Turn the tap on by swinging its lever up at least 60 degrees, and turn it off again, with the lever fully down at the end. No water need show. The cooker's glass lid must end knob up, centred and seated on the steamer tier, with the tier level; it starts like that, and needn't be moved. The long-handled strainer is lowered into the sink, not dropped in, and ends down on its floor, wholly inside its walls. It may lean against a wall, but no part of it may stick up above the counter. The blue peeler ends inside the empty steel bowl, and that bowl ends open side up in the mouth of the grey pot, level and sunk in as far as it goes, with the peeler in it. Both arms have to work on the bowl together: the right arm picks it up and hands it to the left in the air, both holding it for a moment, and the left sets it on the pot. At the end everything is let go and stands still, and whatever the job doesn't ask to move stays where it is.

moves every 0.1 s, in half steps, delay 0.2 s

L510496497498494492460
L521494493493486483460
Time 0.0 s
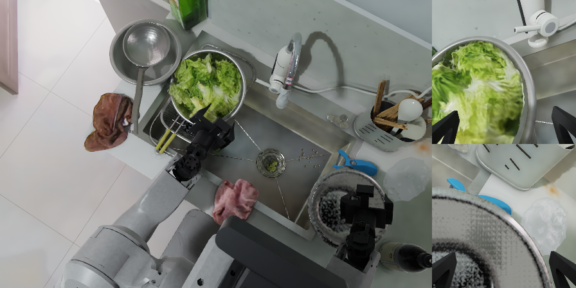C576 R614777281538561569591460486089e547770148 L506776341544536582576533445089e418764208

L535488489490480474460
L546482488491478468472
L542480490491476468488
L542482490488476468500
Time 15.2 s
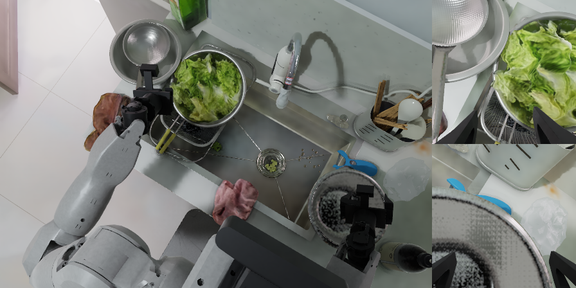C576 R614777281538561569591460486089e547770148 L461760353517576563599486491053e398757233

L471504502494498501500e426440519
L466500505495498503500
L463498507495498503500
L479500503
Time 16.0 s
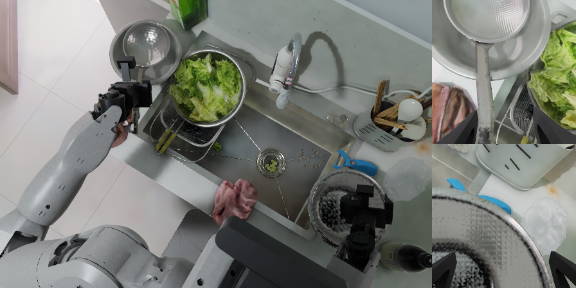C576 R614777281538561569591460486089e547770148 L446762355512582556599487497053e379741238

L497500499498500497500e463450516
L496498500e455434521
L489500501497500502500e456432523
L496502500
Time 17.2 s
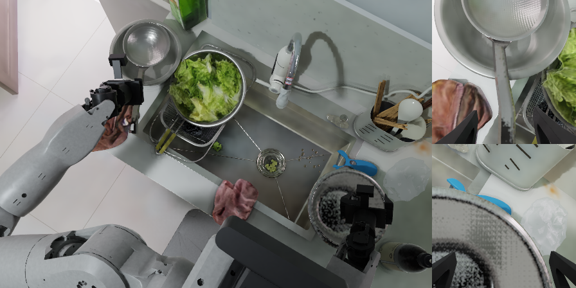C576 R614777281538561569591460486089e547770148 L440762356510584553599489499053e366724244

hold
hold
L505516504490498499500
L506532510481496499500
L505544520478496501492e483450579
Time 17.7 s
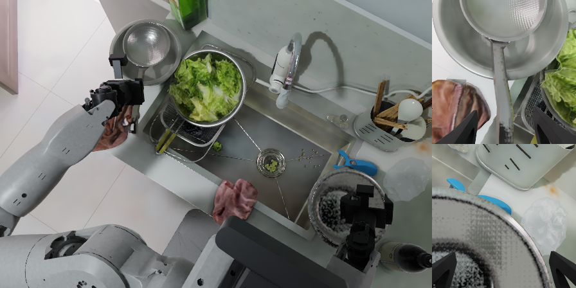C576 R614777281538561569591460486089e547770148 L441763356511585552599488499053e366723245

L502542527480496502492e479434588
L501550518486498503495e483446567
L499562505490500503500e492470539
L497536502497500502460
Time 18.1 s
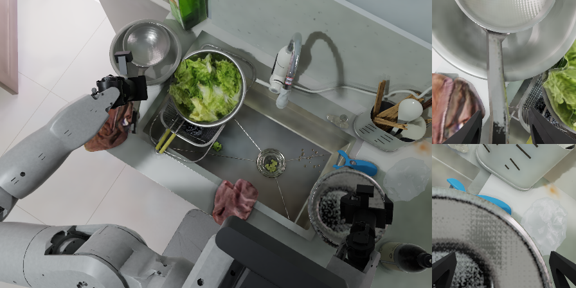C576 R614777281538561569591460486089e547770148 L443770359510591541599487503045e364718255

L495510503501500502460
L497496506503500501469
L498496504500500500478
L498496504500500500479
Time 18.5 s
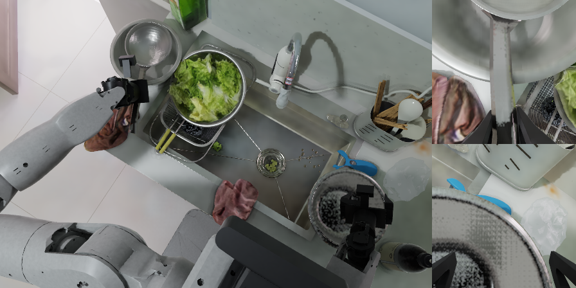C576 R614777281538561569591460486089e547770148 L443778358509592538599488504022e364714260

L498496504500500500479
L496486500512502500490
L492474498521504500490
L488464491528504500490
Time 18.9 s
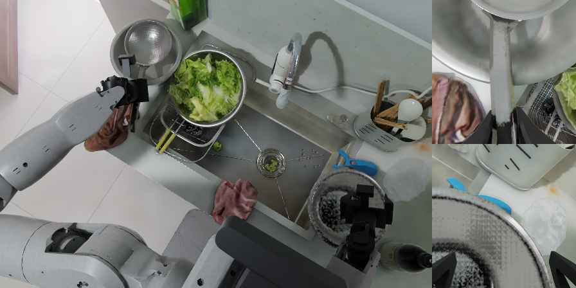C576 R614777281538561569591460486089e547770148 L443776359509592539599488503022e363714258

L486464483530506499490
L485466486528504500490e521558403
L486472487523502500490e532568408
L495484491514502497490e529554437
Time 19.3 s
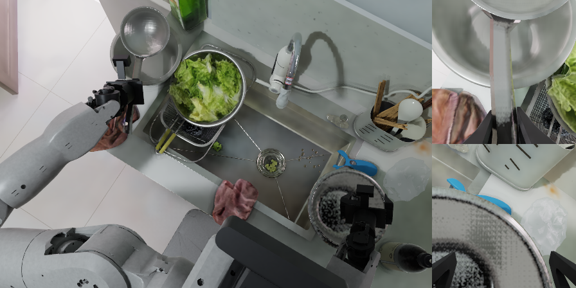C576 R614777281538561569591460486089e547770148 L440768359511582556599489496022e363718247

L502484499509500495490e515526470
L501494502
L502494503
L502494503
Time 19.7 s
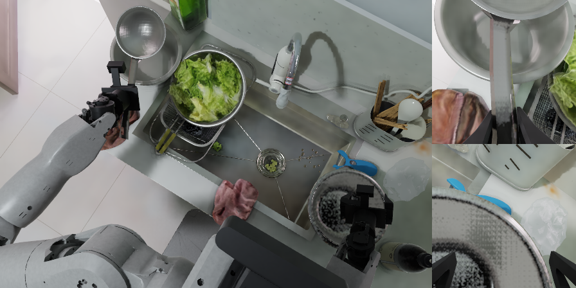C576 R614777281538561569591460486089e547770148 L439767357512578562599488495022e367725236

L501496502
L501496502
hold
hold
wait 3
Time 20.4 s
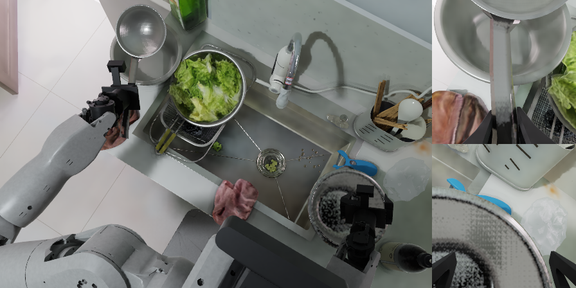C576 R614777281538561569591460486089e547770148 L439766357513577562599488495022e367725236

R492488491499492498460 L511500491503510501490
R485474478500484496460 L523500484504520500490
R480468470499480494475e513482454 L535500473505532497490e504506468
R483466466499480494495e506482455 L536508463504536500490e507506459
R481474467499480494500 L535508461505534497490
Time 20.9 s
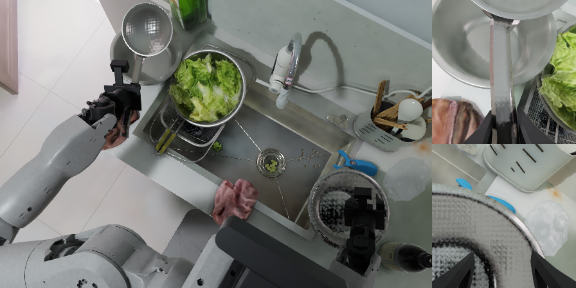C576 R611775279534561571591459492050e549768144 L443765357519575564598488484022e366724236

R478478469500478496500 L537504465507534496490
R481488467499478494500 L539506464506538499490e494488481
R484492468498480492500e504476454 L542508465506538499490e503502482
R475500468497478495500e498476457 L549506469504534495490
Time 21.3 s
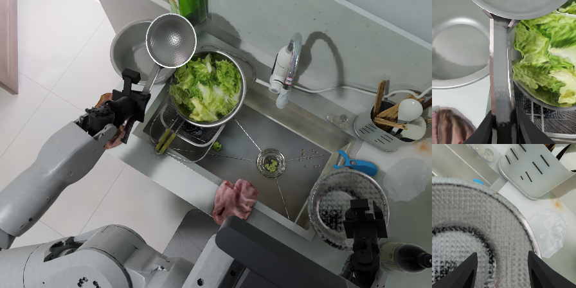C576 R608770273526560576590456505048e551764135 L451765350537571560590489458022e365722231

R479502468499480494500 L558506472504536495490
R479504468500480496500 L567508476503538498490e501504530
R479504468498480497500 L568516475501536502490e510520533
R487502477498488497500 L548508487501522497490
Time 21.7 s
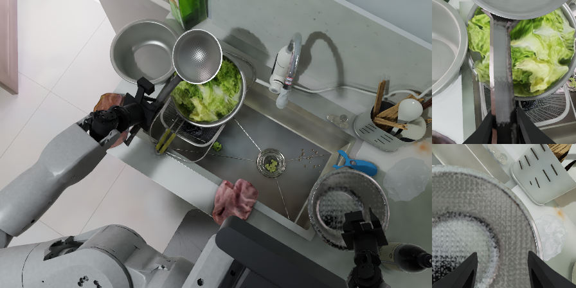C576 R604769267517559579586452518048e552760127 L462765344553568550575490435022e364720233

R486502480498488497500 L548502496502520496490
R484502479500484496500 L559506494502526499490e506510552
R486502480499486498500 L559510487497526499490e511516547
R485504478498486497500 L559500494501524497490
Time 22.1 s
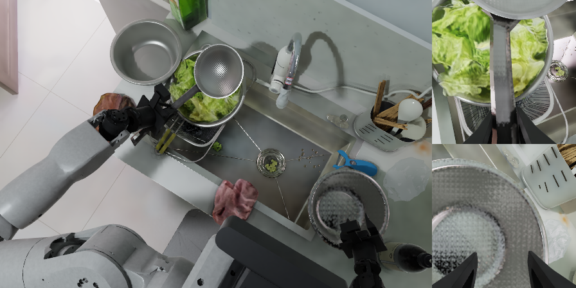C576 R601769263511559580582449526048e554755120 L473769339561568540562490422022e365721239

R484500477500484496500 L563506494502526499490
R485500478498486497500 L559508487500526500490
R485504478496488498500 L558504492502524499490
R484502479499486498500e495484482 L564508491503524501490
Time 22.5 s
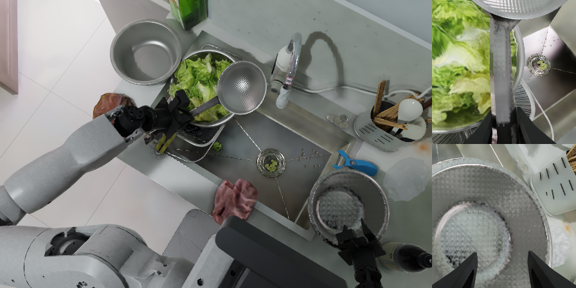C576 R598770259504559581578447534048e556751115 L485772336567569527547488412022e366722251

R488500479501486497500e490484483 L566516483498526501490e520500576
R485502478499486498500 L563512489502522503490
R483502478498486497500 L567512489502518503490
R485502478500486496500 L571518483499518505490e537524562
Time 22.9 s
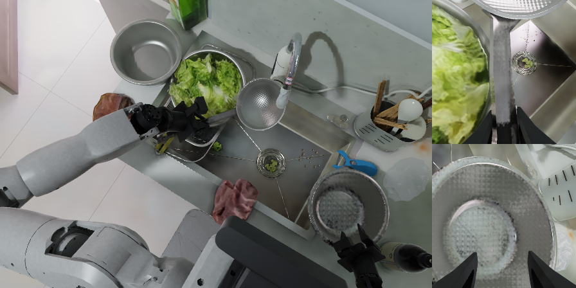C576 R596770255498560580573446542048e557747111 L496775332570570515532488406022e368721264

R485504478500486496500e486488487 L575526478498516508490e546536557
R487506477498486497500e479492491 L579530473498516508490e556546553
R488506479498486497500 L583532471499514510490e561554550
R486506480499486498500 L587538466499514510490e568562546
